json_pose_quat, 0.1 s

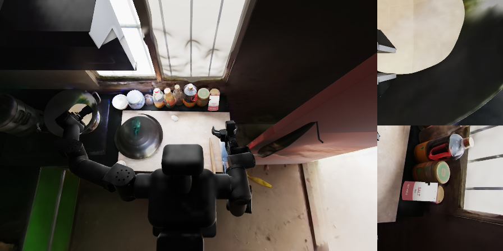R 359 -227 260, 80 12 -58, 14 -99 0, 107. L 403 710 105, 17 20 -96, -67 -69 -26, 28. Camera -3 -21 1403, 30 0 -95, 1 -100 0
{"right": {"position": [0.359, -0.227, 0.260], "rotation": [0.035, -0.887, -0.063, -0.456], "gripper": 0.107}, "left": {"position": [0.403, 0.710, 0.105], "rotation": [0.125, -0.919, 0.371, -0.043], "gripper": 0.028}}

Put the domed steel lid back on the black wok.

{"left": {"gripper": 0.029}}
